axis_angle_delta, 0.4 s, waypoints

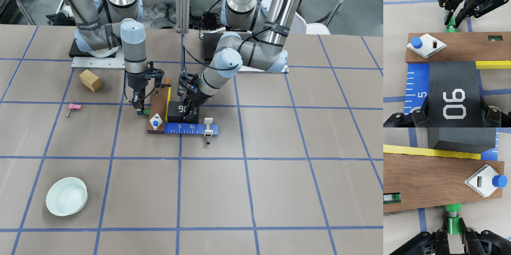R 356 -160 23, 35 -2 -94, 93 -5 35, 21. L 371 10 38, -2 -42 -91, -100 6 0, 71. Camera 891 -2 803, -51 5 -86, 1 100 5

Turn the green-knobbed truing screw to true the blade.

right position: 0.3 0.1 0.2; rotation: 0.05 1.00 0.00 20.4; gripper: 0.0
left position: 0.0 0.0 0.0; gripper: 3.1
